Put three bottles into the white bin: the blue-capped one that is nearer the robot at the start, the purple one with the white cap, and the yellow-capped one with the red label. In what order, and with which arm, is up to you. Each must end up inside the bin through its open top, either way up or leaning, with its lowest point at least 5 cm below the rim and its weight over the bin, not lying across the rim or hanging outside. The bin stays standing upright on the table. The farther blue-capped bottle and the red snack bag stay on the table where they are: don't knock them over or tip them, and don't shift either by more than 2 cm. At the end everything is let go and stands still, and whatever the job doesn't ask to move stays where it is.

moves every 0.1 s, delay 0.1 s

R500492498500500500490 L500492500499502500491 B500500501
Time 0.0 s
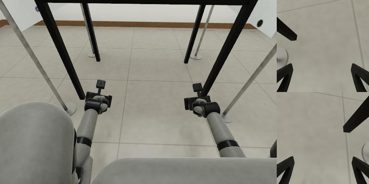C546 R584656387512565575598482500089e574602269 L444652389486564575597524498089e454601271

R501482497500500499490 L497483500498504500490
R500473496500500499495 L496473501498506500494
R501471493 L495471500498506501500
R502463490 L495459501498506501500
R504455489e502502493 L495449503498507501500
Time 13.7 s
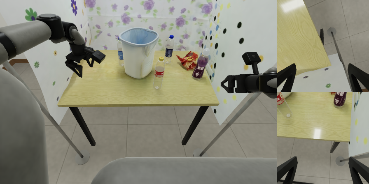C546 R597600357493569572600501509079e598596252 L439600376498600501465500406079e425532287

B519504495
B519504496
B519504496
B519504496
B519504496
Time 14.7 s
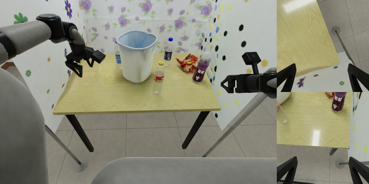C546 R598599359493569572600501509079e599595255 L440599378498600501466500406079e426531289

B520504496
B519505495
B519505495
B519504496
B519504496
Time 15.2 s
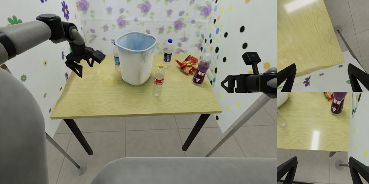C546 R599599359493569572600501509079e600596254 L440600378498600501465500406079e427531289

B519504496
B519504496
B519504496
B519504496
B519504496
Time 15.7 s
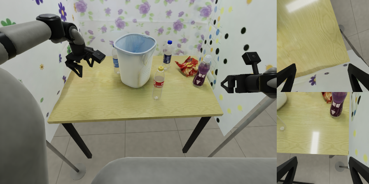C546 R597598356493569572600501509079e599595252 L439598376498600501465500406079e426530287

B519504495
B519504495
B519504496
B519504496
B519504496
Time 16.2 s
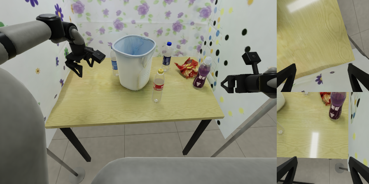C545 R598596359494569572600501508079e598592255 L440596381498600501464500407079e425528292

B519504496
B519504496
B519504496
B519504496
B519505496
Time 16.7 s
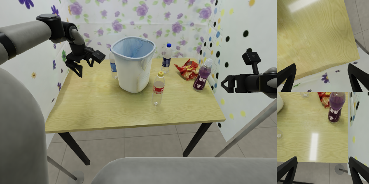C545 R596598359493569572600501509079e598594255 L438598379498600501466500406079e425530290

B519505496
B519505496
B520504496
B520504496
B520504495
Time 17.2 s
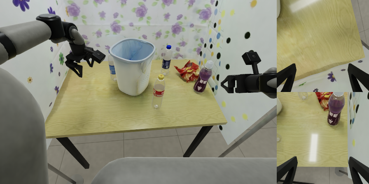C547 R595596358493569572600501509079e595592253 L437596378498600501465500406079e423527289

B519504495
B519504496
B519504496
B519504496
B519504496
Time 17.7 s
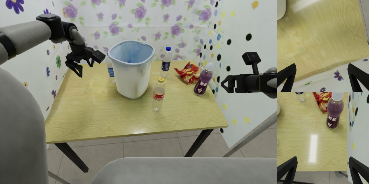C545 R595594358493569572600501509079e597590253 L437594377498600501466500406079e423526288

B519504496
B519504496
B519504496
B519504495
B519504496
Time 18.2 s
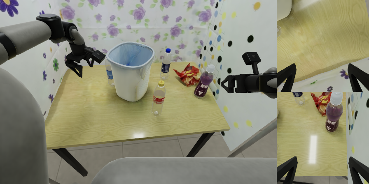C546 R602595357493569572600501509079e603591252 L444595376498600501465500406079e430527287

B519504496
B519504496
B519504496
B519505496
B519505495
